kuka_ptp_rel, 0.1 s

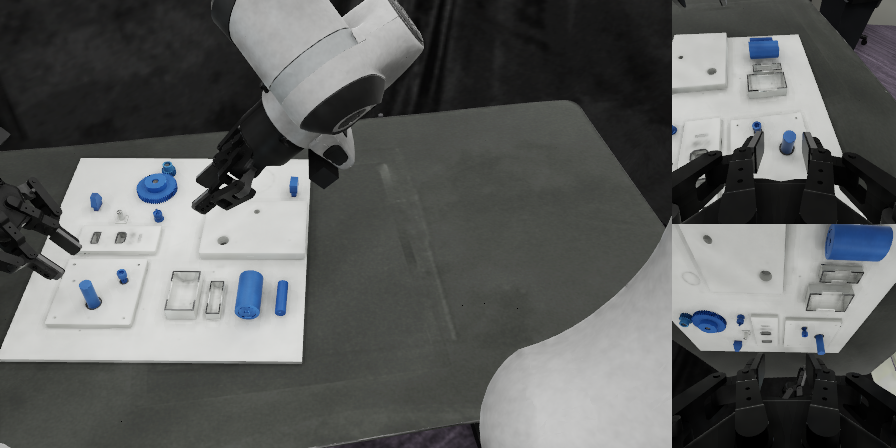R joints -17 16 41 -134 73 150 9, 486 46 147, 10 70 -71, -99 14 0, 40. L joints 16 23 -2 -122 -35 109 102, 453 241 96, -30 -65 -70, -93 37 6, 36. Camera -120 -5 707, 67 -13 -73, -18 -98 1

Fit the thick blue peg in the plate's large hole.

R: GRIP(40.0)
L: PTP_REL {A1 0.05, A2 0.01, A3 -0.07, A4 0.04, A5 0.13, A6 -0.07, A7 -0.10}
